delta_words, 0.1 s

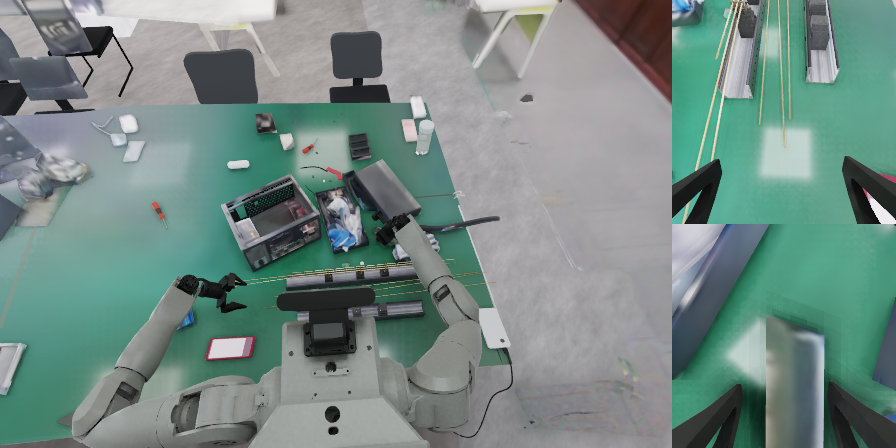R 186 1366 856, -31 90 31, 70 -1 71, 61. L -373 1239 515, 78 62 9, 12 -1 -99, 89. Camera 1382, -2 83 56, 100 2 0

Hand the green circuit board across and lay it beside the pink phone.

R right 16 down 1 near 14 tipaway 0 open 1 L right 39 up 9 away 11 tipaway 1 cw 3 tipright 1 open 1
